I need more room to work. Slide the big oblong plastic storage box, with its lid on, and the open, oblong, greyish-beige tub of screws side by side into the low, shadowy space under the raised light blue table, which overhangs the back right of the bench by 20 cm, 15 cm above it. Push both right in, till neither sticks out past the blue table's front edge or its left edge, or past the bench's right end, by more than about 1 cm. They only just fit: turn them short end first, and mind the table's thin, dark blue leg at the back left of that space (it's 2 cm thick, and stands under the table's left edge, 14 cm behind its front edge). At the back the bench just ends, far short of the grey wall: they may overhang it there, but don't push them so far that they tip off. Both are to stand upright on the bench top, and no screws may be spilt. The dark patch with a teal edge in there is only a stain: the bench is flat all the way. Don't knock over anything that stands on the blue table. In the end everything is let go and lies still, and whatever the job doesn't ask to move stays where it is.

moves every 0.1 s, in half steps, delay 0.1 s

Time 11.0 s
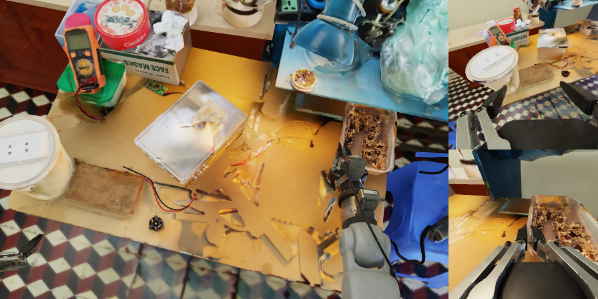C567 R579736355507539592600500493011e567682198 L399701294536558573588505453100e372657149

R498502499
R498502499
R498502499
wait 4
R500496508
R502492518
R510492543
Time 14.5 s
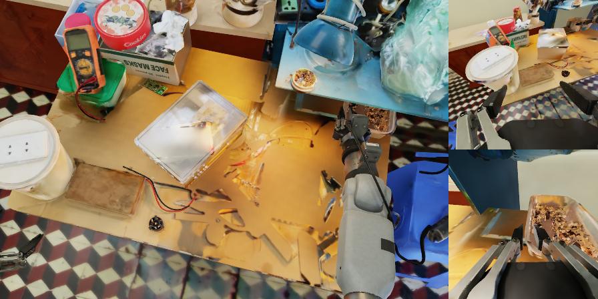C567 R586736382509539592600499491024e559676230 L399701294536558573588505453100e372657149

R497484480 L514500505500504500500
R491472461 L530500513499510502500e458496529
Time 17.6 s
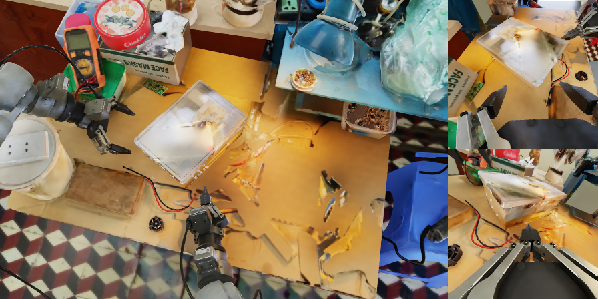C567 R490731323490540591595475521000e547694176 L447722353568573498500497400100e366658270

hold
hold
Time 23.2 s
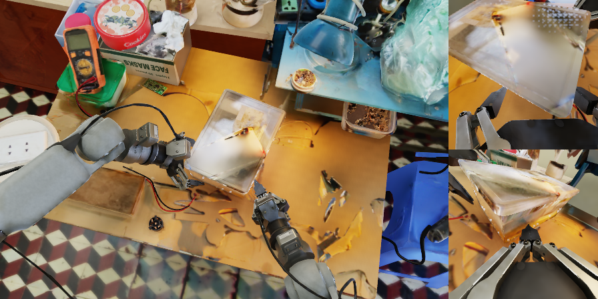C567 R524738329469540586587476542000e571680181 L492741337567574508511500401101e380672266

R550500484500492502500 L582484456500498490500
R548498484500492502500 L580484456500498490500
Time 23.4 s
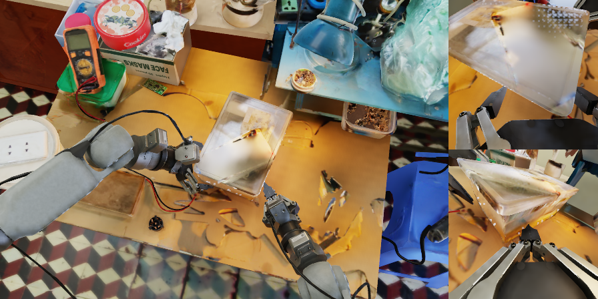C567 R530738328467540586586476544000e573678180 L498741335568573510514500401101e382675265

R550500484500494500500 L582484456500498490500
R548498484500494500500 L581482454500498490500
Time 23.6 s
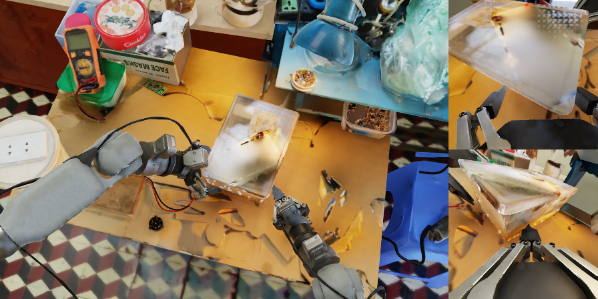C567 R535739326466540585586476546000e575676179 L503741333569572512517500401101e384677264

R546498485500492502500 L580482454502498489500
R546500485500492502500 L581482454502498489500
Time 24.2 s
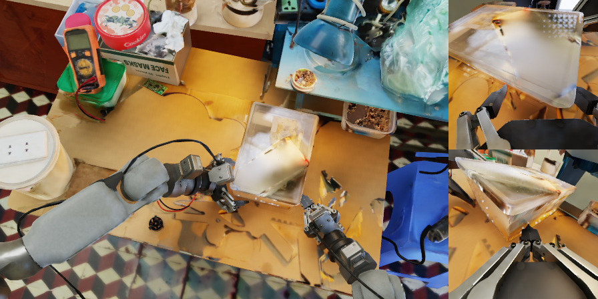C567 R552739321460540582582476551000e580671178 L519741326571567520525502403101e392685257

R546498485500492502500 L581480454501498487500
R546498485500492500500 L583480451501498487500e532514488
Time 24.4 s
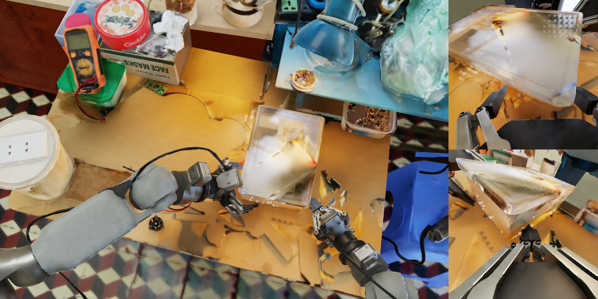C567 R557739320458540581581477553000e581670178 L524741323572566522528502404101e395687255

R538496487500494500500 L576478455501498487500e527510493
R534496488500494502500 L569480455502502489500
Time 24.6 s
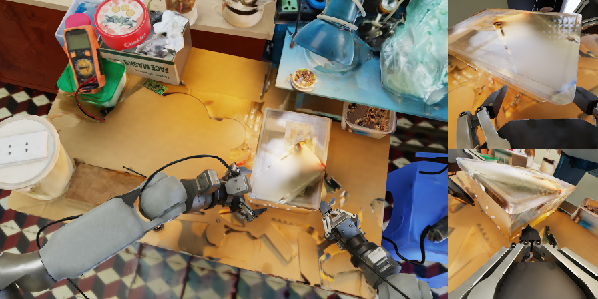C567 R562739318457541580580476555000e582668178 L529741321572564525531502405101e398688254

R520494491502494501500 L557478462502502489500
R509494496 L546478468500502492500
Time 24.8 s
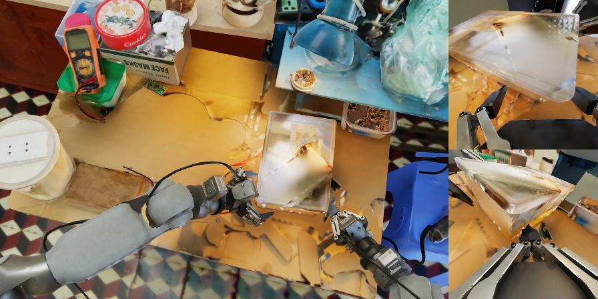C567 R566739317456541580580476556000e583668179 L533741319573563526531502405101e399689253

R494494499 L534480478501504494500e506498507
R490494500 L530478478501504494500e502494510
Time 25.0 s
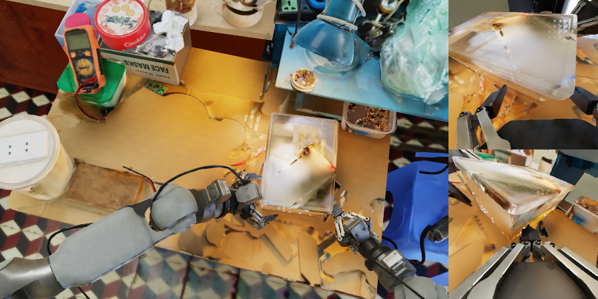C567 R567739317456541580580476556000e583667179 L534741318573563526532502405101e400689253

R486494501 L526480481501506494500
R484494500 L524478482501506494500
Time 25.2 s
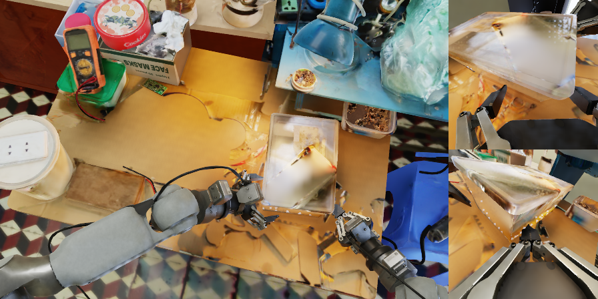C567 R567739317456541580580476556000e583667179 L534742318573563526532502405101e400688254

R484494500 L524478482501506494500
R484494500 L524478482499504494500
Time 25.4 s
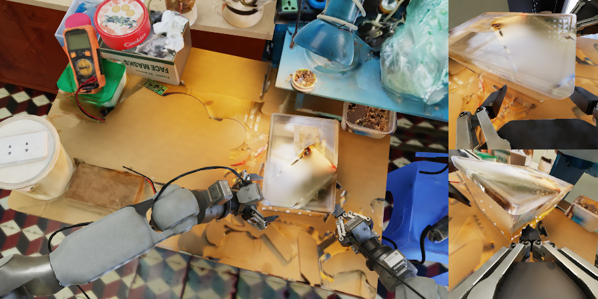C567 R567739317456541580580476556000e583667179 L534742318573563526532503405101e400688254

R484494500 L524478482498504492500
R484494500 L524478482498504492500
R484494500 L522478482501504494500
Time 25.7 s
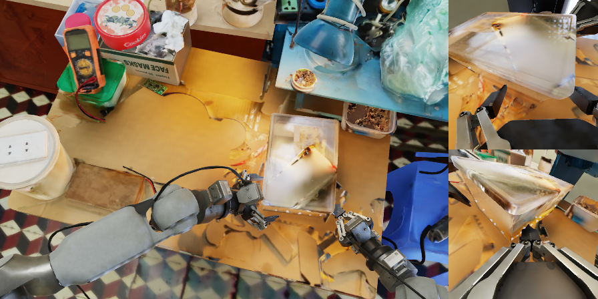C567 R567739317456541580580476556000e583667179 L534741318573563526532502405101e400688254

R484494500 L522480482501506494500
R485496506500498502500 L525482494501508494500
R486496512500502502500 L528484504501510494500
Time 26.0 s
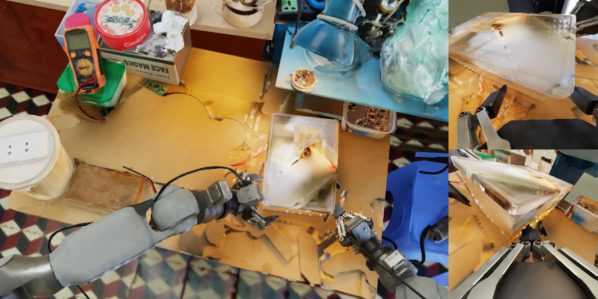C567 R568739317457541580580476555000e583667179 L534741318574562525531502405101e400688255

R488498519501506504500 L532490521501512494500
R487500524503508503500 L533492533499514496500e528468555
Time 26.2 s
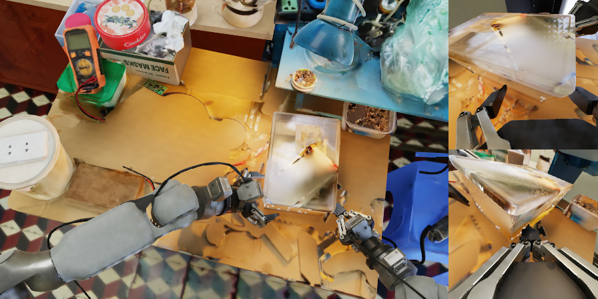C567 R569739319460541582582476553000e582668179 L536742321575562523528502404101e401686258

R482498521502506501500 L527490528500512498500e523468552
R481496515500504502500 L525488517501512498500
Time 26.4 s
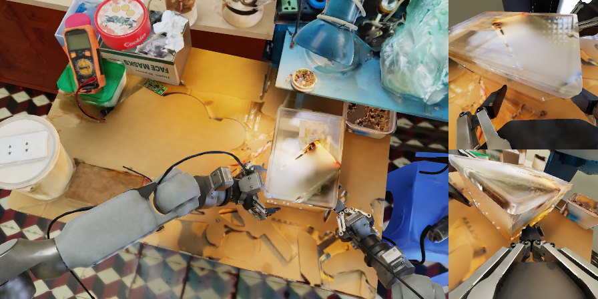C567 R569740321463541583584476549000e582669180 L537742325576562520524501403101e403683263

R490494500 L508484500501508496500
R497492488 L492480492501504496500
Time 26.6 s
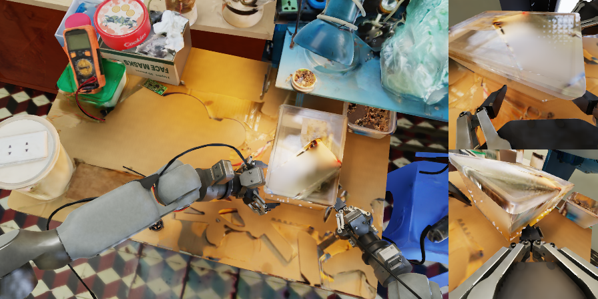C567 R569740321464541584584476548000e582669179 L537742326576562518522501402101e403682265

R505492460501504504514 L458464481
R511496436499512506507 L427458480501498496500
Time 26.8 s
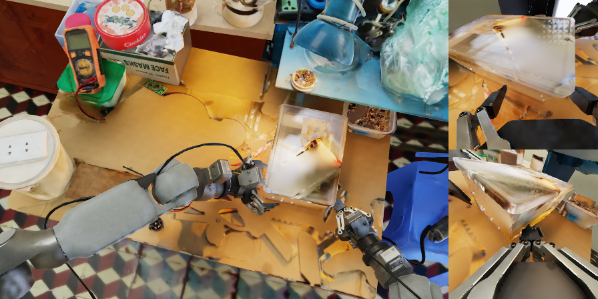C567 R570738319464539585585477547002e582668176 L534739324578561517521501402100e398681264

R483508412498526511513 L400444479502496493500
R455508406499536515507 L394428470502496493500e376478464
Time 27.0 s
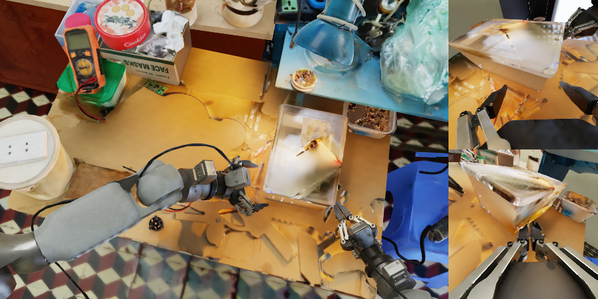C567 R572738312473538588590478537008e582665168 L524734323578559519523501403100e388680261

R421512428498538517530e454508402 L384428472502494493500e372468457
R419508462498540517526e433538428 L382432471504496491500
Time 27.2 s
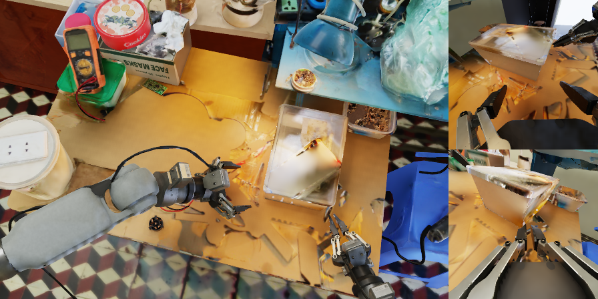C567 R566740304484538591596484524020e578665158 L512727321579558521525501403100e375677257

R418498499502542518540 L378442470502496491500
R420502517502540516534 L376444472502494493500
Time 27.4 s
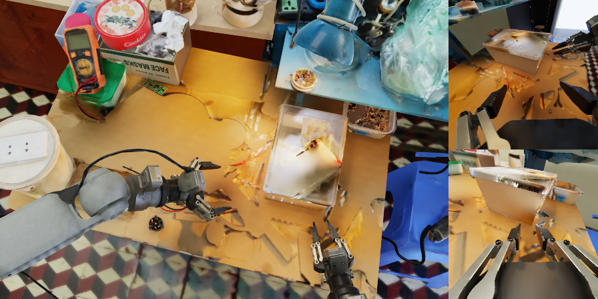C567 R559741303497537593599489508043e571671154 L499722318580555523527501404100e363673251

R421502529502536516540 L383446475502494493500
R426502536502536516536 L389452475502496493500
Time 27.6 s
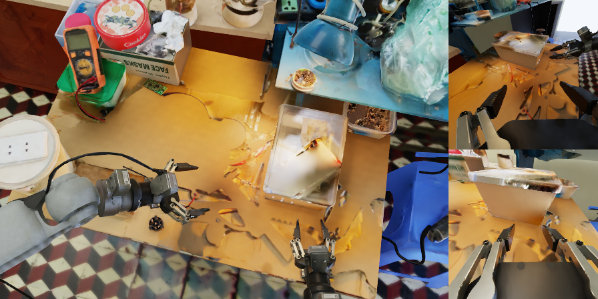C567 R552742306508537593600494493069e561678153 L487716316581553525529501404100e353666245

R449498545503524512531 L409462479503496495500
R467498549502512508518 L424470483e446448453
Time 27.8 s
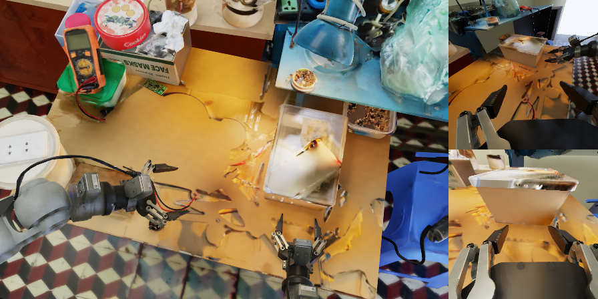C567 R545742310515537592599499484093e554685156 L476712314582551527531501405100e345660240

R499500546500506502508 L453480485501498498500e467468467
R499502539 L470486493
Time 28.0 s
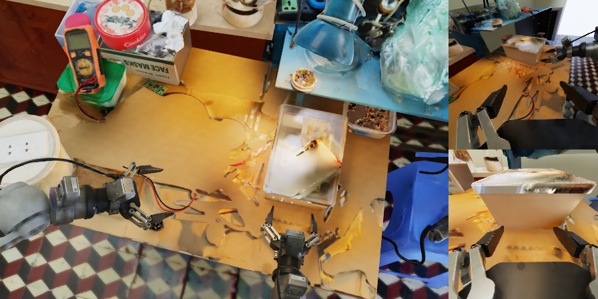C567 R545741315518536591598500481100e551688160 L471710313582550528532502405100e341655236

R505502530e487514524 L488494493
R502502524e486512518 L496496499
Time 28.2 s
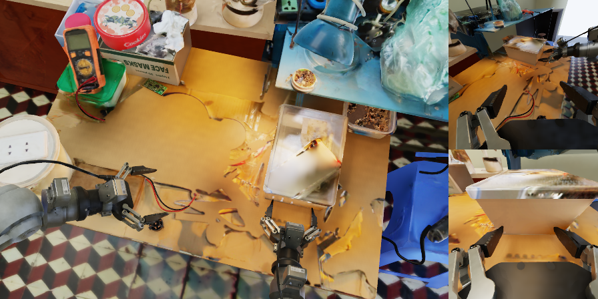C567 R545742318518537591598500481101e550689162 L469710312582550528532502405100e340654235

R502500516
R502498508
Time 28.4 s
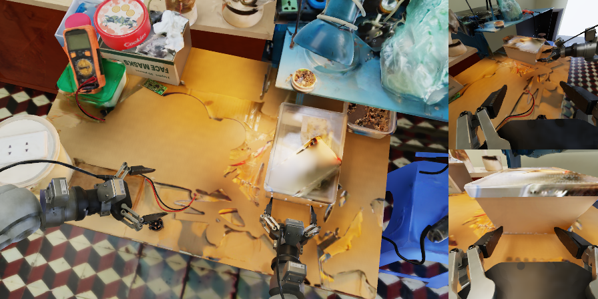C567 R546742319518537591598500481102e549690163 L469709312582550528532502405100e339654235

R499496504
R499496504
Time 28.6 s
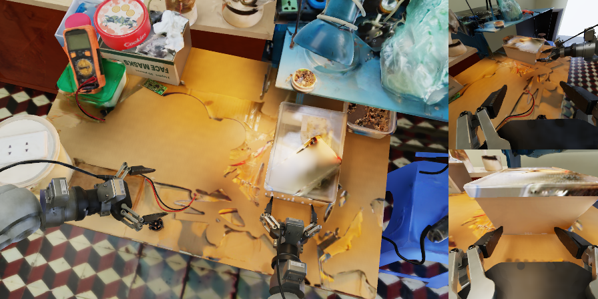C567 R546742319518537591598500481102e549690163 L469709312582550528532502405100e339654235

R499496504
R499496502
R499496502
R499496504
R501496512
R503496520500498500500
R508496541
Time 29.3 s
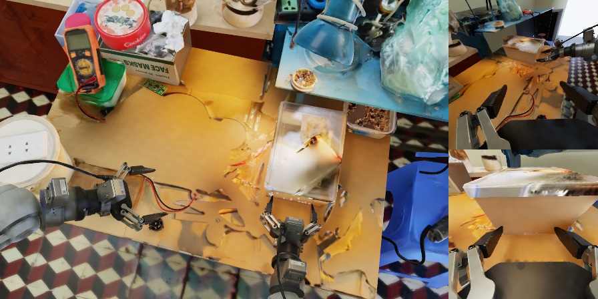C567 R546742321518537591598500481102e549690165 L469709312582550528532502405100e339654235

R512496557
R514494567
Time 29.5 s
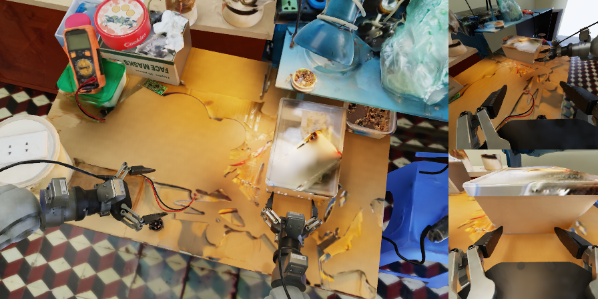C567 R547743326517538591598500482102e549692169 L469709312582550528532502405100e339654235

R514494569
R515496570
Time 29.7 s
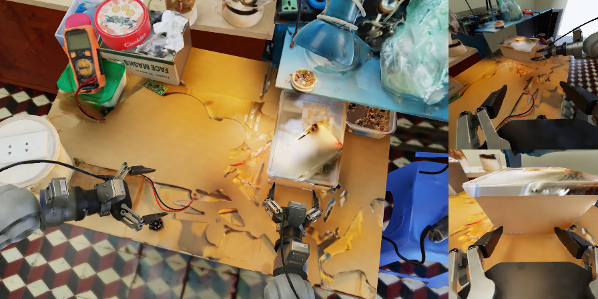C567 R548742332517538591598500482102e549693175 L469709312582550528532502405100e339654235

R513494571
R513494571
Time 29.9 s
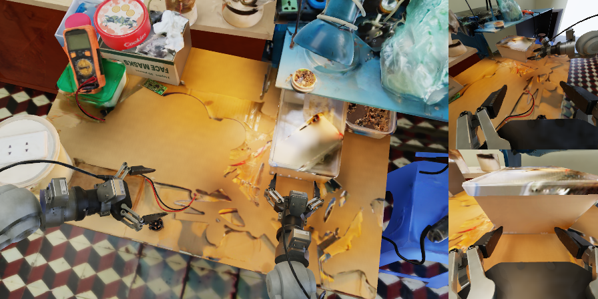C567 R549742339517538591598500482102e548694181 L469709312582550528532502405100e339654235

R514494569e482510564
R514494569e482506564
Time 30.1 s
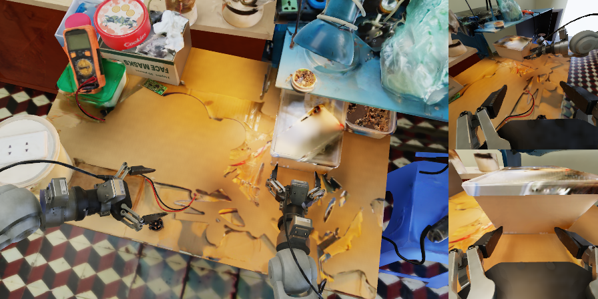C567 R550743345517538591598500482102e547695187 L469709312582550528532502405100e339654235

R519494570
R521496569
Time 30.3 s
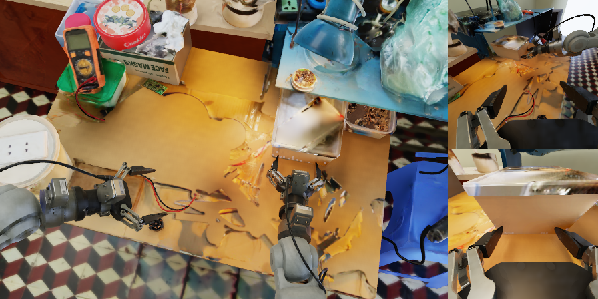C567 R552743351517538591598500482102e545695193 L469709312582550528532502405100e339654235

R519494570
R516496568
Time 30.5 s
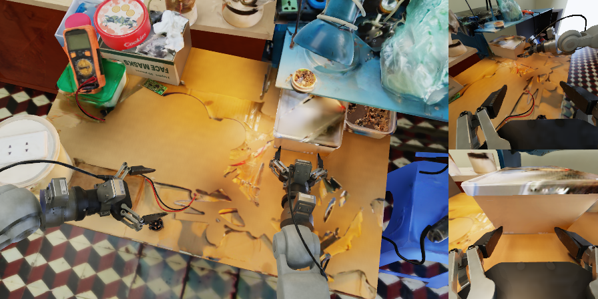C567 R553743358517538591598500482102e545694200 L469709312582550528532502405100e339654235

R517494570
R519494570
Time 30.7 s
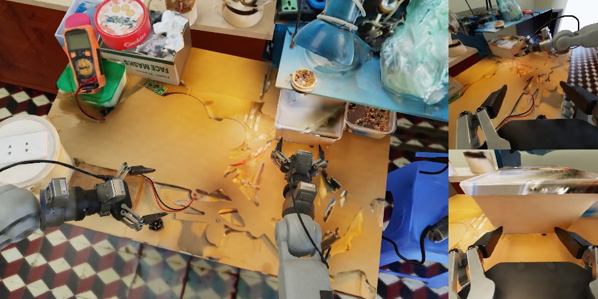C567 R555743364517538591598500482102e544693206 L469709312582550528532502405100e339654235

R517494570
R515492562
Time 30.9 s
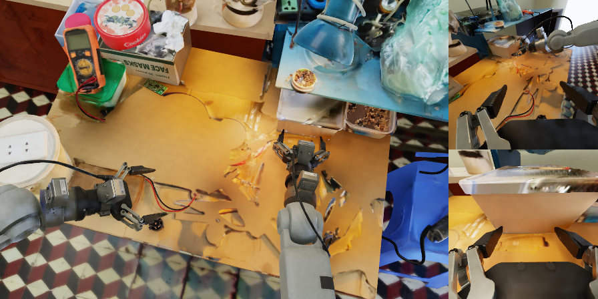C567 R556743371517538591598500482102e544692213 L469709312582550528532502405100e339654235

R513494553
R509494537
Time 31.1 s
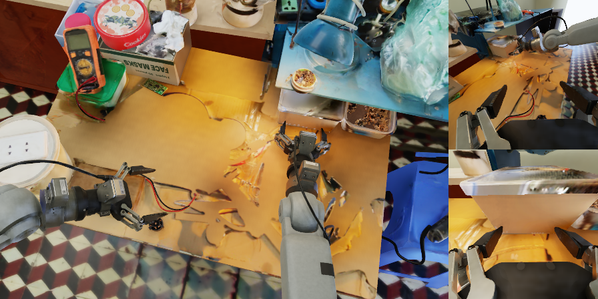C567 R558743376517537591598500481102e543690218 L469709312582550528532502405100e339654235

R506494525
R503496514e512488516
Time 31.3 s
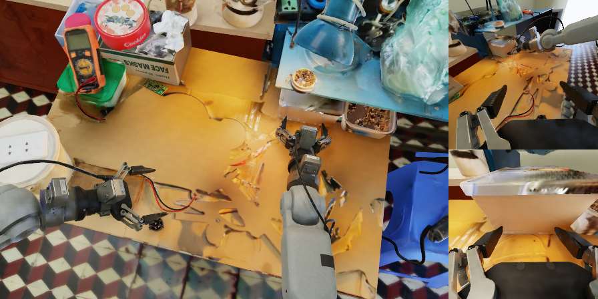C567 R558742378517537591598500481102e543689221 L469709312582550528532502405100e339654235

R501496506e512492507
R500496502
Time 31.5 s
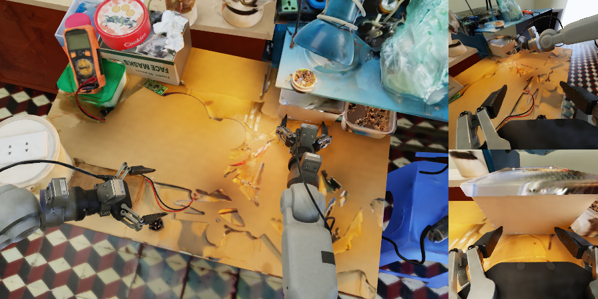C567 R558742379517537591598500481102e544688222 L469709312582550528532502405100e339654235

R500496502
R500496502
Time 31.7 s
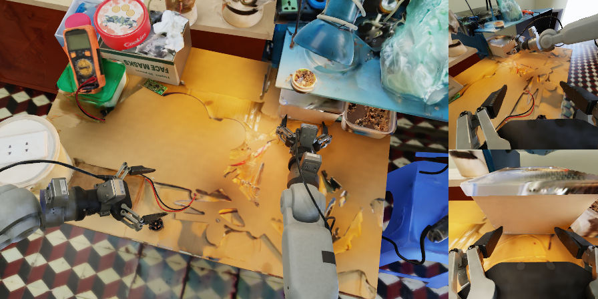C567 R558742379517537591598500482102e544688222 L469709312582550528532502405100e339654235

R500496502
R500496502
R500496502
R500496502
R500496502
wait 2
R497496486
R493494473
R490492432502502500500
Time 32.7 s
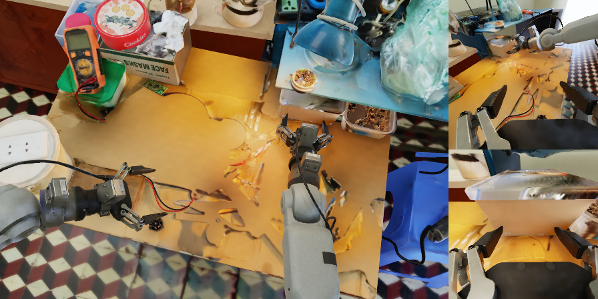C567 R558739378517536592598500482102e545689219 L469709312582550528532502405100e339654235

R488490398
R491476379506502499500
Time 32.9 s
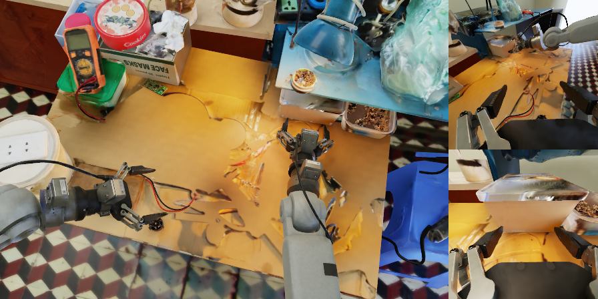C567 R558738368519536592598499480102e547691209 L469709312582550528532502405100e339654235

R498454379512502499500
R500462395510502500500
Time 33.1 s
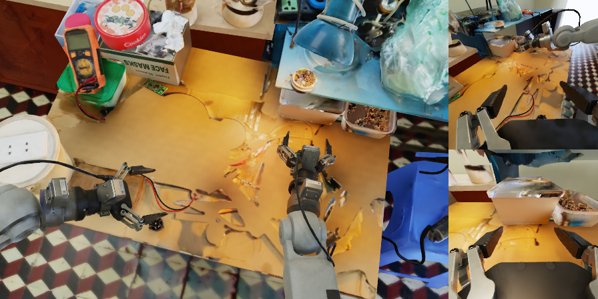C567 R558733357520531593598500479102e549693197 L469709312582550528532502405100e339654235

R500470414506502499500
R499482443504502499500
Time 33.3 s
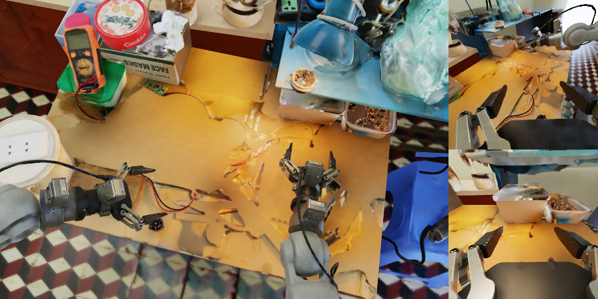C567 R558729348521528594598499479102e551693188 L469709312582550528532502405100e339654235

R499492461
R499504478
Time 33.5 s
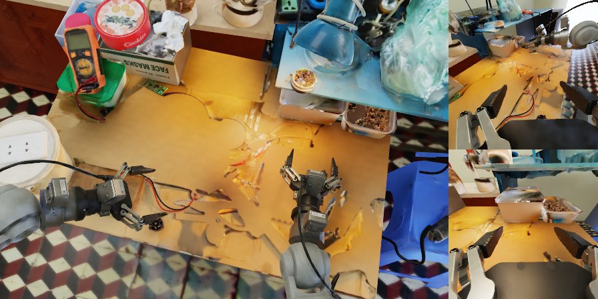C567 R558726345521526594598500478102e552692184 L469709312582550528532502405100e339654235

R501510487
R502512491
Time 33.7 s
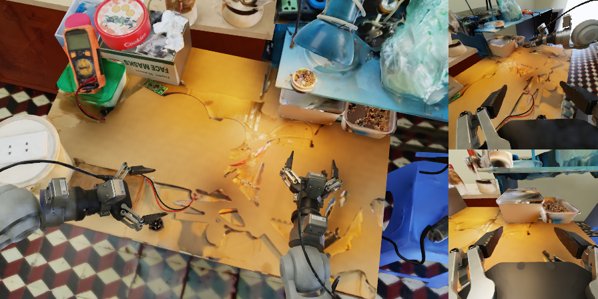C567 R558726344521526594598500478102e552692183 L469709312582550528532502405100e339654235

R502512493
R502514493
R501512496
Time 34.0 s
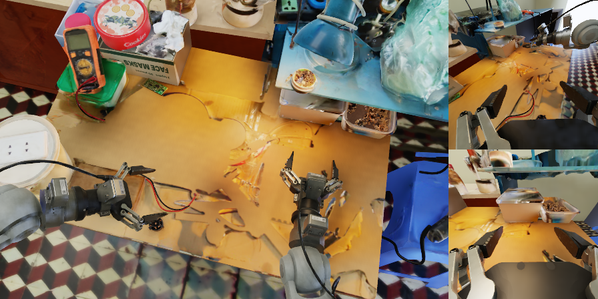C567 R558727344521527594598500478102e552692183 L469709312582550528532502405100e339654235

R499508496
R500504498
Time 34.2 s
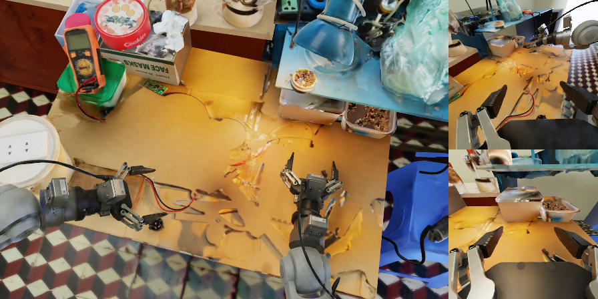C567 R558727344521527594598500478102e552692182 L469709312582550528532502405100e339654235

hold
hold
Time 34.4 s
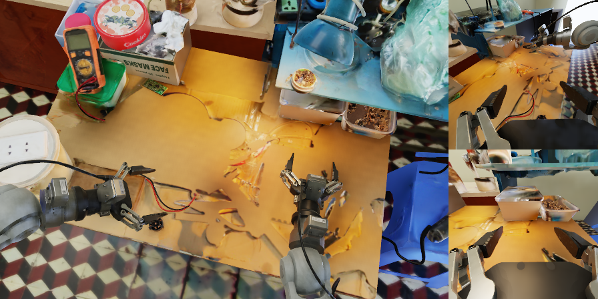C567 R558728344521527594598500478102e552692182 L469709312582550528532502405100e339654235

hold
hold
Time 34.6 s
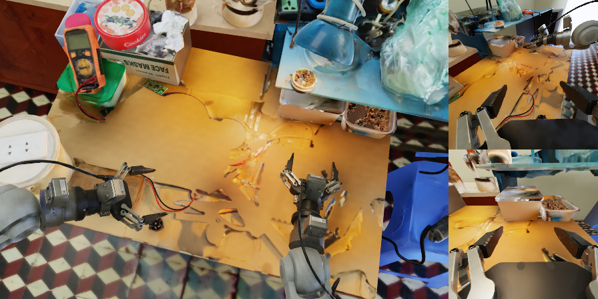C567 R558728344521527594598500478102e552692182 L469709312582550528532502405100e339654235

hold
hold
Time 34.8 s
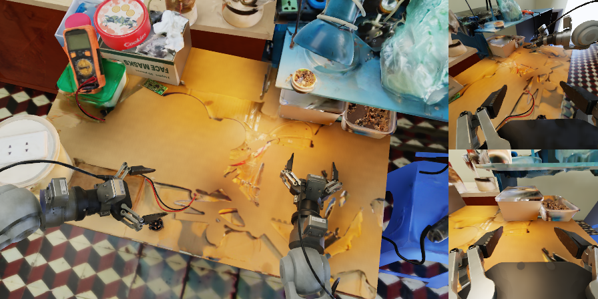C567 R558728344521527594598500478102e552692182 L469709312582550528532502405100e339654235

hold
hold
